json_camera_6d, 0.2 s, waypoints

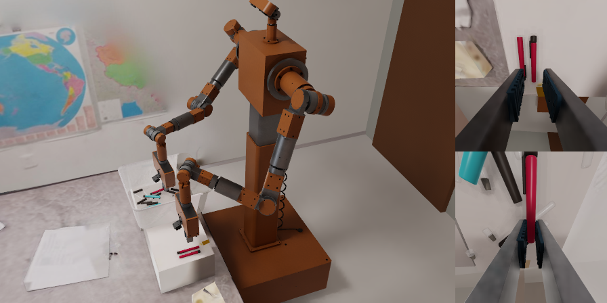R -282 161 1990, -2 74 67, -45 -60 66, 9. L -148 323 1660, 1 83 56, -35 -52 78, 21. Base. Camera 1408, 0 -83 -56
{"right": {"position": [-0.282, 0.161, 1.990], "rotation": [-0.892, 0.290, -0.347, -0.451, -0.604, 0.656], "gripper": 0.009}, "left": {"position": [-0.148, 0.323, 1.660], "rotation": [-0.935, 0.208, -0.288, -0.355, -0.523, 0.775], "gripper": 0.021}, "base": [0.000, 0.000, 0.000]}

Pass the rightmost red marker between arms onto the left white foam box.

{"right": {"position": [-0.281, 0.143, 1.981], "rotation": [-0.896, 0.288, -0.337, -0.443, -0.608, 0.659], "gripper": 0.000}, "left": {"position": [-0.148, 0.304, 1.644], "rotation": [-0.933, 0.203, -0.298, -0.361, -0.529, 0.768], "gripper": 0.021}, "base": [0.000, 0.000, -0.001]}
